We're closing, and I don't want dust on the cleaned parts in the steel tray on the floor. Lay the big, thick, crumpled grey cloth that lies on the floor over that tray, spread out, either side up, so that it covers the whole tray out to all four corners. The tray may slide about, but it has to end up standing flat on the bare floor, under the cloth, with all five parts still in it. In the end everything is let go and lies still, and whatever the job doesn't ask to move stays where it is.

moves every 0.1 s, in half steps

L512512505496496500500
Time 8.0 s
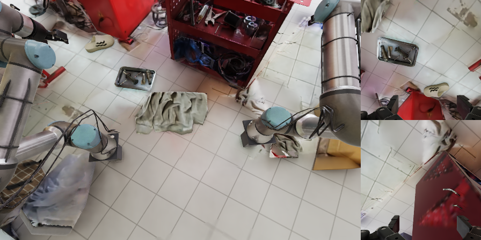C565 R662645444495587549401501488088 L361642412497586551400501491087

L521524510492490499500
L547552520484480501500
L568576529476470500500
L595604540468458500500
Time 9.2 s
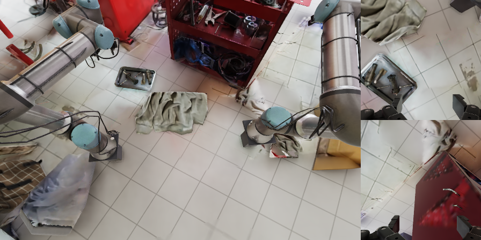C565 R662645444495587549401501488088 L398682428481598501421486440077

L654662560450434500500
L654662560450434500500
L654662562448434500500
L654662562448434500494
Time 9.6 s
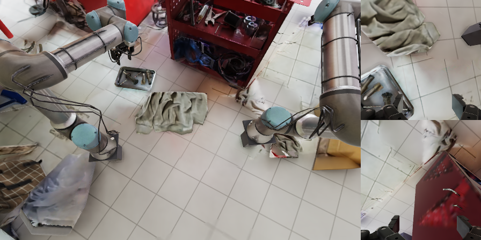C565 R662645444495587549401501488088 L417702436485596475440471425076

L654662562448432502494
L652662562448432502492
L653660564448432502490
L650662560450434500495
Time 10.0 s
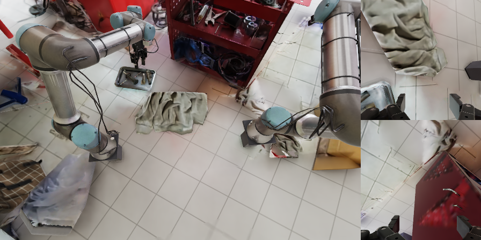C565 R662645444495587549401501488088 L435721443495588452463454420069

L648664558450436500500
L637666545454440500500
L626666536458444501500
L613668521462450501500
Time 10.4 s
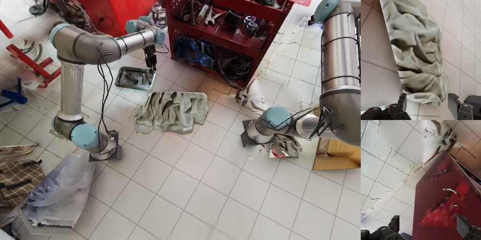C565 R662645444495587549401501488088 L452741449510576436483438423065

L604672510464452501500
L592666501468458500500
L585660497470460500500
L569634495476468500500
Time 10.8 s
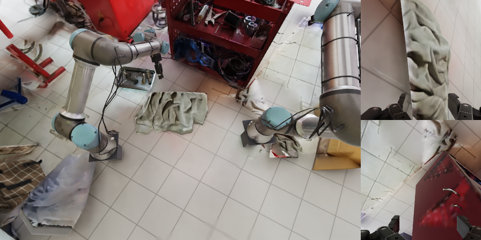C565 R662645444495587549401501488088 L464761450522567429497428431065

L556610496480474500500
L538574497488484499500
L524546498492490499500
L514524499496494500500
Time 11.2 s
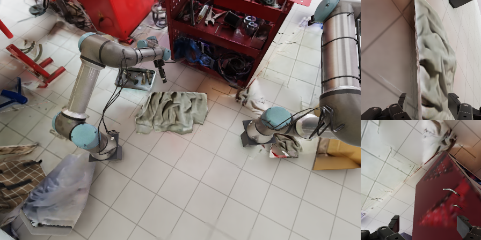C565 R662645444495587549401501488088 L469771449528562427502424435065

L508512499
L504506500
L502504500
hold
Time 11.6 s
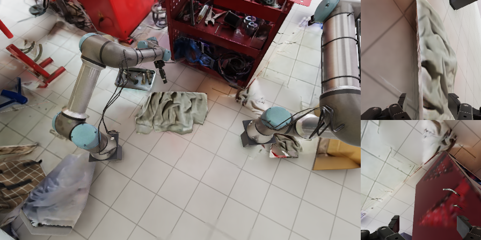C565 R662645444495587549401501488088 L469772449529562427503423436065

hold
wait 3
L505510488
L510520477502502500500
L517538457
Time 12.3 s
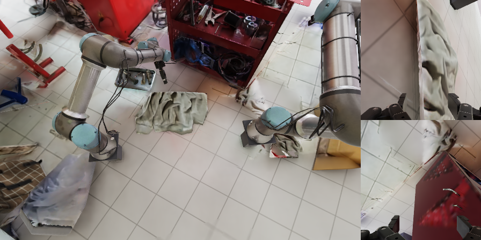C565 R662645444495587549401501488088 L470774448529562427503423436065

L523552440504502500500
L525554436
L525552438
L523548442
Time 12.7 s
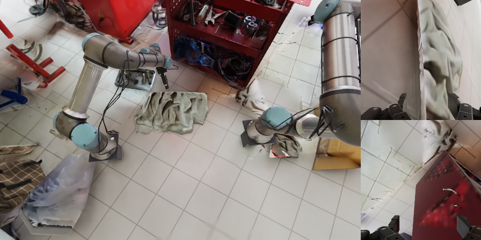C565 R662645444495587549401501488088 L473780441528563428503424435065

L522546446
L520542449
L518540451
L513530463
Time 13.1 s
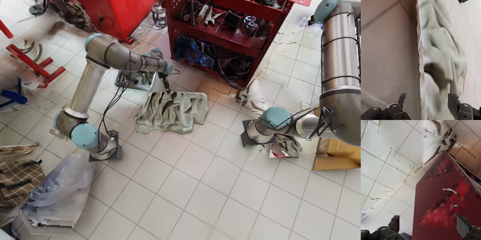C565 R662645444495587549401501488088 L475785436528564428502425434065

L508522475
L503512484500500500460
L501506492500500500460
L498504494500500500460
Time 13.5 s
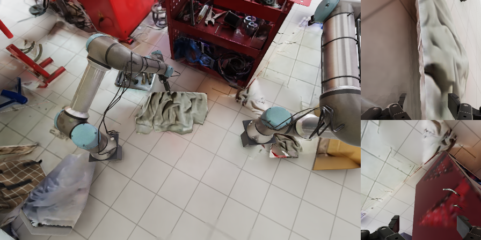C565 R662645444495587549401501488088 L476787433528564428502425434057

L498502496
L498500498500500500460
L498500498500500500465
L498500500500500500474
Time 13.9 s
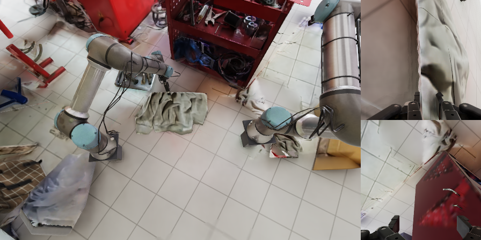C565 R662645444495587549401501488088 L476788432529563428502425434025

L500498500500500500474
L500498502500500500475
L500498502500500500475
L500498502500500500475
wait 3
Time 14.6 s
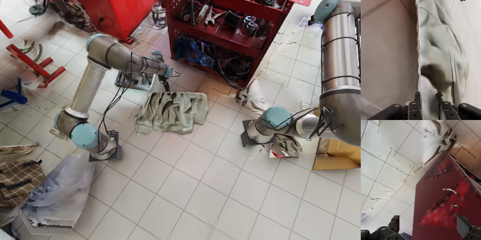C565 R662645444495587549401501488088 L476788432528563428502424434024

hold
hold
hold
hold
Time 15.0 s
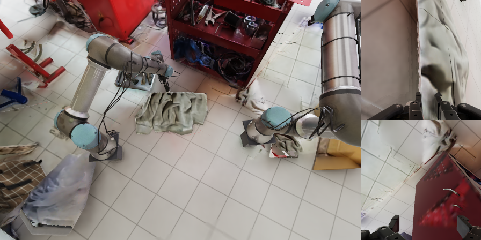C565 R662645444495587549401501488088 L476787432529563428502425434022

hold
hold
L500500498494500500490
L500500498488500499490
L500502498474500500490
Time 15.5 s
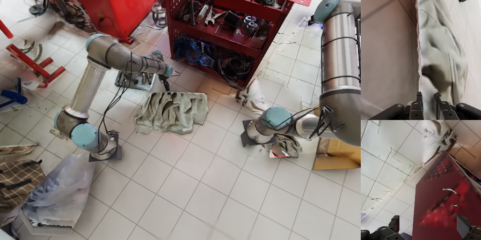C565 R662645444495587549401501488088 L476787433529562427502424436019

L498506496462500499480
L498496494454500500481
L498488494452500500482
L499470492456500499482
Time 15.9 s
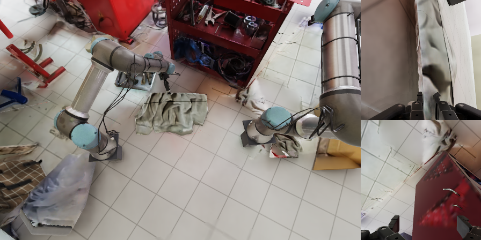C565 R662645444495587549401501488088 L476786432529549418502414449018

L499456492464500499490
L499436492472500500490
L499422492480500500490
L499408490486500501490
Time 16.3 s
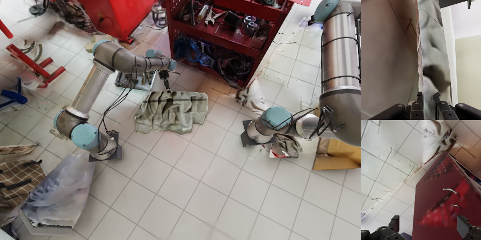C565 R662645444495587549401501488088 L476780431529538412501408461017

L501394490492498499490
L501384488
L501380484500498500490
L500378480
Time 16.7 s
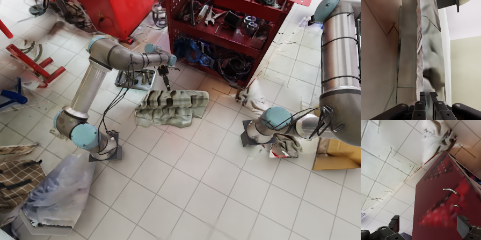C565 R662645444495587549401501488088 L476768431529536411501407463010

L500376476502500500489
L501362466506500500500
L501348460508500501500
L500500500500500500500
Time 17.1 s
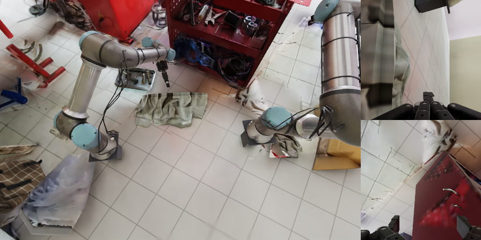C565 R662645444495587549401501488088 L476750427529538412501408461000

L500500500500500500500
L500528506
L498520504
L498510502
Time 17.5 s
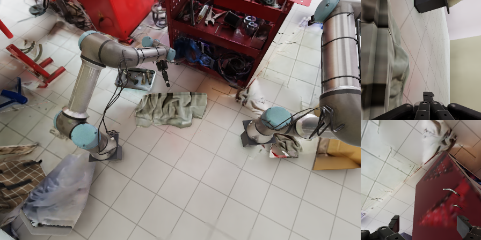C565 R662645444495587549401501488088 L477751428530538412501408461000

L498506500
L500506500
L500504500
hold
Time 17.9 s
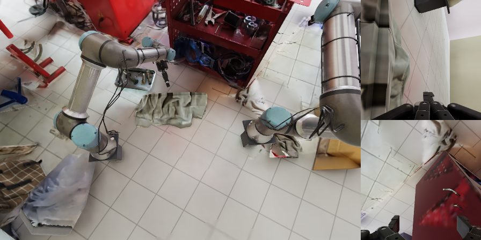C565 R662645444495587549401501488088 L476752428530538412501408461000

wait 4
L499514510508502503500
L496528520516506505500
L495560544531512508500
L493588564547516514500
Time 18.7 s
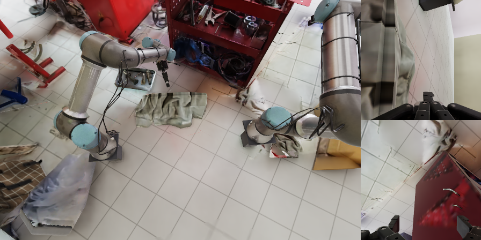C565 R662645444495587549401501488088 L476756430527543414502411455000

L492608576555520516500
L493620584561520517500
L495616564551516514500
L497608544539512511500
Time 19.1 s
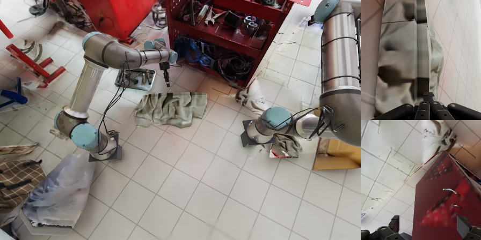C565 R662645444495587549401501488088 L475769439517564425503423436000

L499602516523508508500
L500596494514504505500
L500576476506502502500
L501558462
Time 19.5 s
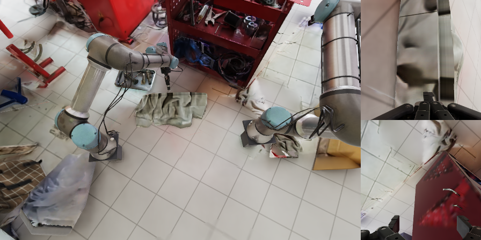C565 R662645444495587549401501488088 L475780440513570429503429430000

L502536450
L502520444
L503508438
L505498438
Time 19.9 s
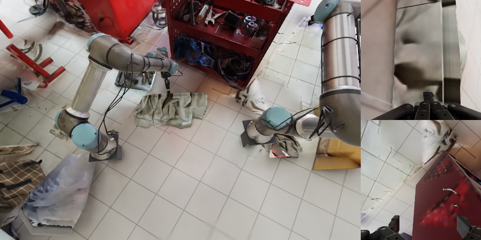C565 R662645444495587549401501488088 L475784434513570429503429430000

L503494434
L503492434
L503490434
L503490434
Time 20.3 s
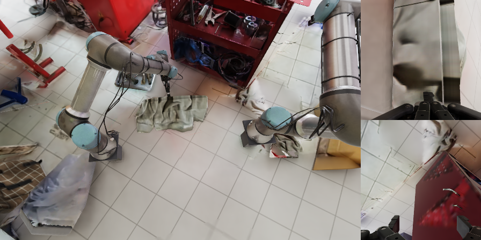C565 R662645444495587549401501488088 L475784426513570429503429430000

L505490434
L505490434
L505490436
L505490436
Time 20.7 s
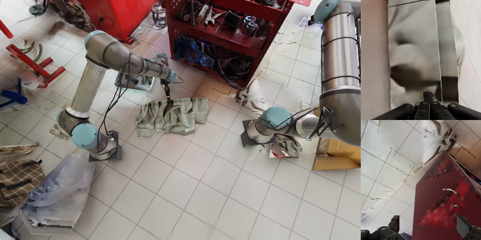C565 R662645444495587549401501488088 L475783419513570429503429430000

L504486446
L503482456
L501464484
L501448508
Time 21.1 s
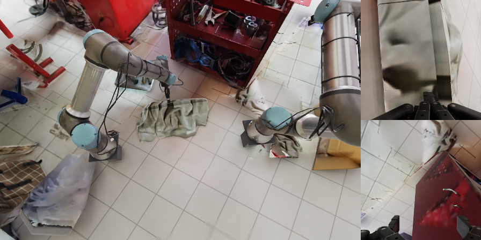C565 R662645444495587549401501488088 L476781413513570429503429430000

L499438540500500500514
L497434562500500500505
L491450596496500500530
L487466619492500499530
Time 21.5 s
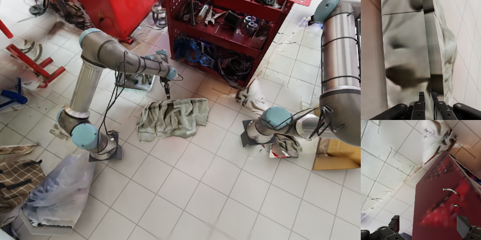C565 R662645444495587549401501488088 L475774420513569429503428430009

L483484635488500499540
L479500643486500499540
L480504627488500499540
L481506609490500499534
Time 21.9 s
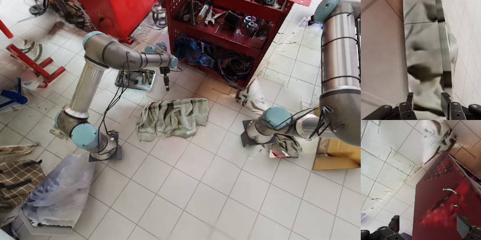C565 R662645444495587549401501488088 L473773436513566426503425434046

L486504575492500499519
L492502548496500500518
L496502526498500500505
L497502512
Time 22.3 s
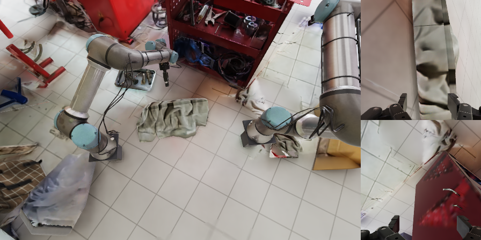C565 R662645444495587549401501488088 L472773443513564424503423436064

L498500506
hold
hold
hold
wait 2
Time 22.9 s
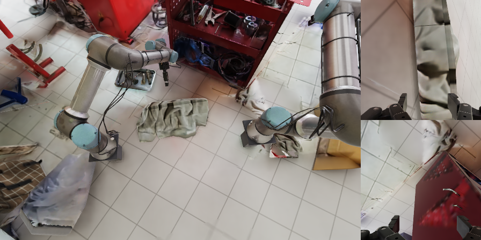C565 R662645444495587549401501488088 L472773444513564424503423436065

L505496482502498500489
L509492467504496500489
L515482433508490501466
L523472408512486499466
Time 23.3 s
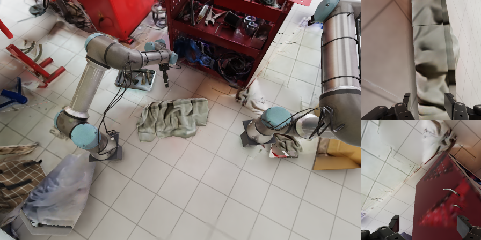C565 R662645444495587549401501488088 L473773440514565425504424435054

L527468382514484499460
L528466366516482499460
L525474354512486499467
L522484345508490501475
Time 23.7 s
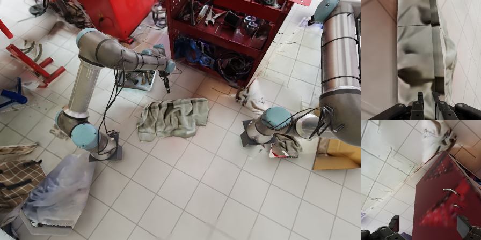C565 R662645444495587549401501488088 L476770425519569430509428431015

L520492349504494500483
L517500353502498500486
L514512377500498500494
L512524399500500500495
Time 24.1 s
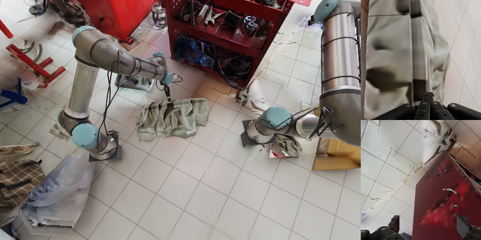C565 R662645444495587549401501488088 L478770408520570432510429430000

L508534420
L507540436
L506536448
L505534456
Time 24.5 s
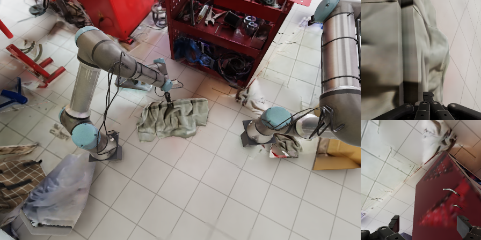C565 R662645444495587549401501488088 L479774400520570432510429430000

L503530460
L503526462
L503524464
L505522466
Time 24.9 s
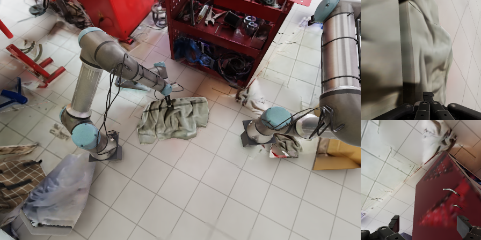C565 R662645444495587549401501488088 L479777396520570432510429430000

L504520468
L504518470
L502512472
L502508474
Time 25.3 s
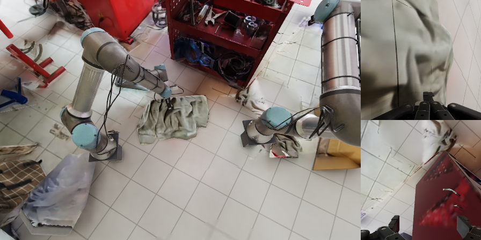C565 R662645444495587549401501488088 L480779393520570432510429430000

L501484488
L500460504
L496442526500500500514
L495428544
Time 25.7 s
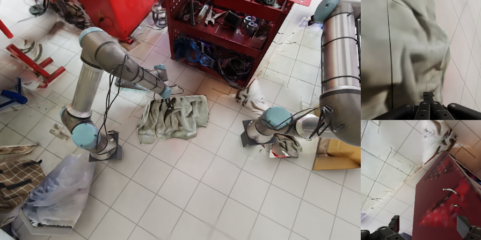C565 R662645444495587549401501488088 L479778391520570431510429430000

L488444577496500498522
L482462605494500498521
L478480629492500497527
L473494642490500499526
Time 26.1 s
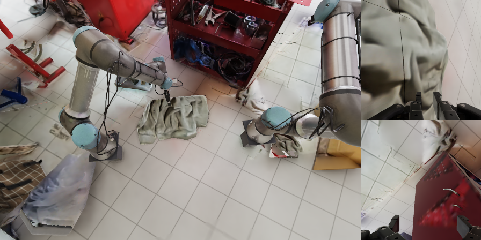C565 R662645444495587549401501488088 L478771404521569430509428432021

L471502646490500499536
L468504648488500499535
L472506628490500499528
L478506609492500499524
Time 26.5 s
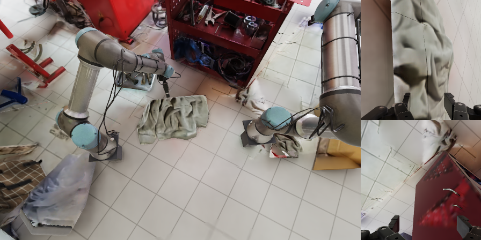C565 R662645444495587549401501488088 L474772421521565427509425435056

L484504573494500500510
L490502545496500500507
L494500524
L497500512
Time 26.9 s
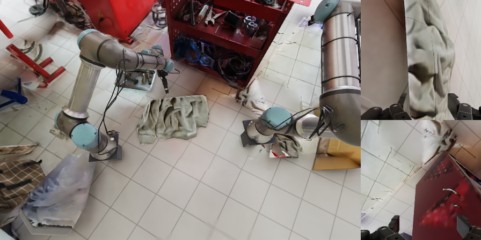C565 R662645444495587549401501488088 L473772428521564426509423436064

L498500506
hold
hold
hold
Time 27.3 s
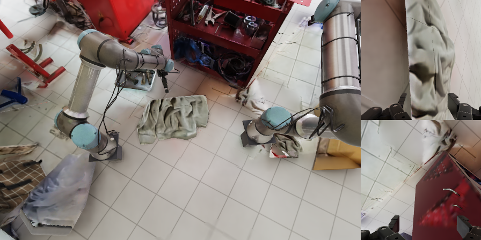C565 R662645444495587549401501488088 L473772428521564426509423437064

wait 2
L502514502498502502500
L502528506496506506500
L504544506493508508500
L504556504491510511500
L507558490491510509500
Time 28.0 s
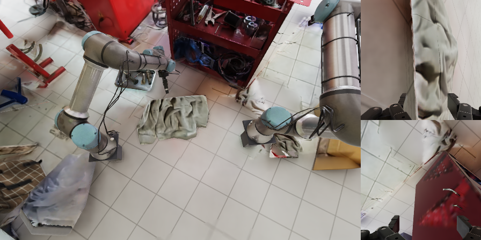C565 R662645444495587549401501488088 L473776429517562424510422438064

L508554479493508508500
L509550467496504504500
L509546459
L510544453
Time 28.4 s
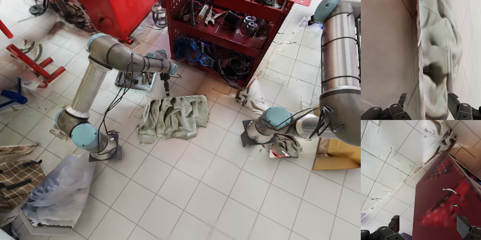C565 R662645444495587549401501488088 L473782427514561422510421440064

L510542449
L510540449
L508538450
L507528462
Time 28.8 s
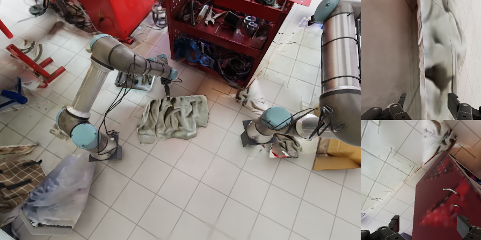C565 R662645444495587549401501488088 L475787420514561422510421440064

L504518474
L503510484500500500460
L501504490500500500460
L500502494500500500460
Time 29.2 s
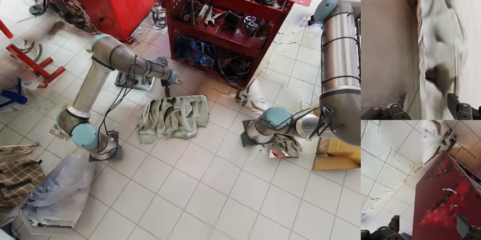C565 R662645444495587549401501488088 L475789418514561422510421440056

L500500496
L500500498500500500460
L500500500500500502466
L500496502500502502470
